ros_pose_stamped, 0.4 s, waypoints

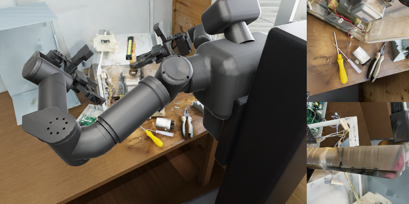R 460 190 297, 38 82 -43, 91 -42 -1, 30. L 287 374 284, 5 -64 -77, -100 -7 -1, 108. Camera -489 473 870, 72 -29 -63, -38 -93 0
right_pose: {position: {x: 0.4604, y: 0.1899, z: 0.2973}, orientation: {x: -0.713, y: -0.451, z: -0.449, w: 0.293}}
right_gripper: {position: 0.0301}
left_pose: {position: {x: 0.2866, y: 0.3740, z: 0.2839}, orientation: {x: 0.688, y: -0.641, z: 0.252, w: 0.230}}
left_gripper: {position: 0.1080}

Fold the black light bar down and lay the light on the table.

right_pose: {position: {x: 0.4622, y: 0.1910, z: 0.3287}, orientation: {x: -0.705, y: -0.454, z: -0.459, w: 0.295}}
right_gripper: {position: 0.0000}
left_pose: {position: {x: 0.2873, y: 0.3737, z: 0.2853}, orientation: {x: 0.688, y: -0.640, z: 0.253, w: 0.231}}
